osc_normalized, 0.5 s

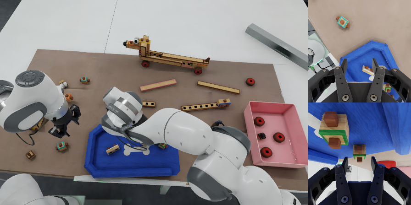R 336 -20 53, -31 -65 -69, 90 -43 0, 55. L 305 349 202, -1 0 -100, 90 -43 -1, 58. Camera 0 -1 975, 51 1 -86, 6 -100 2

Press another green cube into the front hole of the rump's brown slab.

[-0.016, -0.042, -0.088, 0.000, 0.000, 0.000, -0.26, 0.000, 0.000, 0.000, 0.000, 0.000, 0.000, -0.32]
